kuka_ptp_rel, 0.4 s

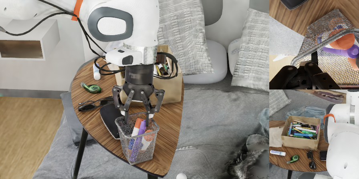R joints -7 34 4 -75 -17 103 105, 697 -108 105, -6 -23 -97, 98 -22 -1, 54. Camera 656 -1123 820, 3 86 -52, 100 -4 -1

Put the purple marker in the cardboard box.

PTP_REL {A1 0.09, A2 0.05, A3 -0.12, A4 0.11, A5 0.07, A6 -0.05, A7 -0.05}
GRIP(54.2)
